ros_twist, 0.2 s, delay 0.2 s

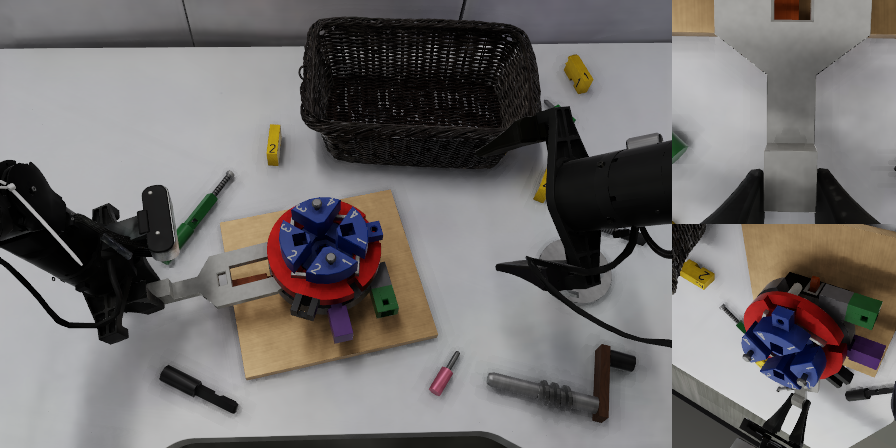R 283 -146 212, 34 54 -77, -86 -17 -49, 99. L 267 200 64, 6 -32 -95, -97 -23 1, 20. Camera -9 9 698, 50 -1 -87, -1 -100 1

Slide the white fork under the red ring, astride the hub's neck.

right_twist: {linear: {x: 0.000, y: 0.000, z: 0.000}, angular: {x: 0.00, y: 0.00, z: 0.00}}
right_gripper: {position: 0.100}
left_twist: {linear: {x: 0.003, y: -0.005, z: 0.020}, angular: {x: 0.14, y: 0.04, z: -0.02}}
left_gripper: {position: 0.000}
